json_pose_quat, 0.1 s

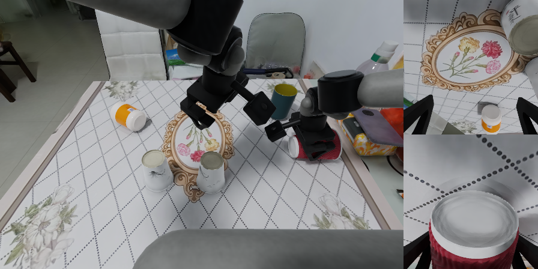R 423 -228 33, 1 -25 -97, 100 5 0, 74. L 401 40 175, 28 6 -96, -78 60 -19, 89. Base. Camera 62 61 452, 70 1 -72, 1 -100 0
{"right": {"position": [0.423, -0.228, 0.033], "rotation": [0.093, 0.685, 0.717, -0.088], "gripper": 0.074}, "left": {"position": [0.401, 0.040, 0.175], "rotation": [0.142, -0.445, 0.884, -0.036], "gripper": 0.089}, "base": [0.000, 0.000, 0.000]}

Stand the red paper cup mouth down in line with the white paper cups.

{"right": {"position": [0.424, -0.228, 0.038], "rotation": [0.093, 0.686, 0.716, -0.089], "gripper": 0.073}, "left": {"position": [0.402, 0.040, 0.175], "rotation": [0.143, -0.444, 0.884, -0.036], "gripper": 0.090}}
